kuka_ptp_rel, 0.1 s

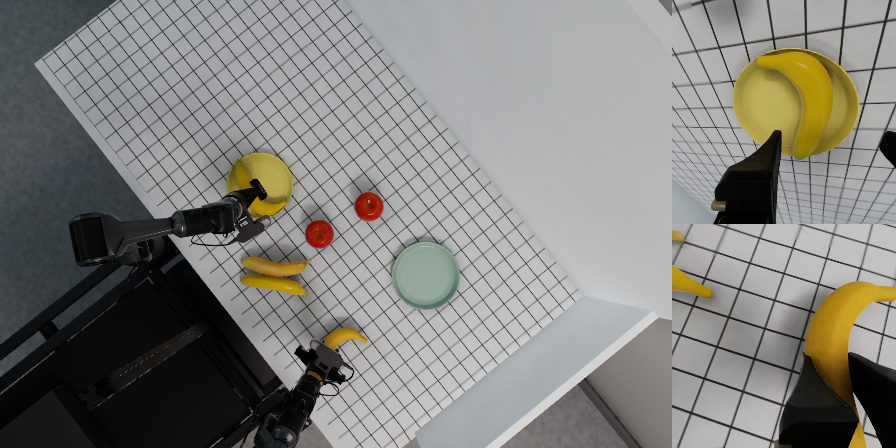R joints 21 70 -14 -8 9 12, 211 -221 37, 46 18 -87, 31 -95 -3, 36. L joints -26 89 -53 21 54 60, 282 229 86, 18 17 -97, -98 13 -16, 99. Camera 403 -13 1368, 2 3 -100, 79 -62 0

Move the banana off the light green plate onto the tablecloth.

R: PTP_REL {A1 0.04, A2 0.79, A3 0.25, A4 -1.95, A5 -0.99, A6 1.99}
R: GRIP(21.9)
L: GRIP(99.5)
